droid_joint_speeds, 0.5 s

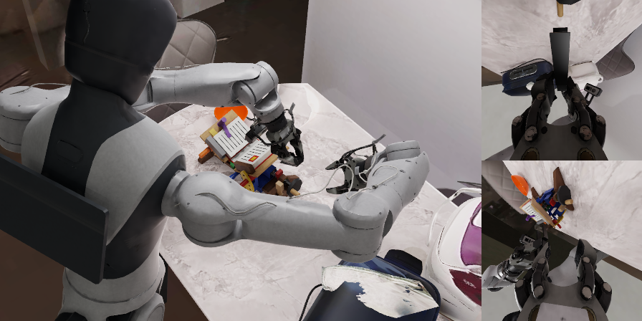R joints 14 -19 -23 -72 63 25 71, 429 -342 219, 8 72 -68, -60 -51 -61, 51. L joints 6 -103 -16 -53 -146 43 56, 429 -239 240, 1 -53 -85, 95 -26 17, 18. Camera -613 -669 1398, 60 35 -72, 50 -87 0

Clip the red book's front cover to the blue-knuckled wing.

[0.00, 0.00, 0.00, 0.00, 0.00, 0.00, 0.00, 0.57, -0.08, -0.01, 0.05, 0.06, -0.17, 0.01, 0.07, 1.00]
